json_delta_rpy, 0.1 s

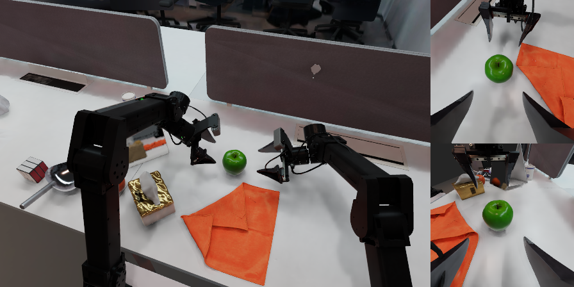R 471 33 65, -14 92 -36, 99 14 -3, 88. L 433 188 101, 20 -67 -72, -95 -31 3, 87. Camera -72 19 697, 66 21 -73, 30 -95 0

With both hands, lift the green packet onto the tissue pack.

{"right": {"position": {"x": -2.5, "y": 12.6, "z": -3.1}, "rotation": {"roll": 0.1, "pitch": 0.1, "yaw": 0.1}}, "left": {"position": {"x": 3.4, "y": -9.4, "z": -10.0}, "rotation": {"roll": -0.1, "pitch": 0.1, "yaw": -0.1}, "grip": 1.00}}
